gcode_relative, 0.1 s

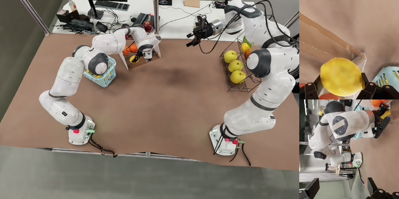R 511 -202 407, -41 87 -25, 18 -20 -96, 89. L 594 189 112, 11 55 -83, -95 30 7, 72. Camera -286 2 1112, 44 2 -90, 7 -100 1

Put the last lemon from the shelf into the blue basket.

T1 G91 G1 X0.0 Y0.0 Z0.0 A0.0 B0.0 C0.0 S89.3
T2 G91 G1 X-8.6 Y7.6 Z14.0 A-0.3 B0.5 C0.6 S31.5
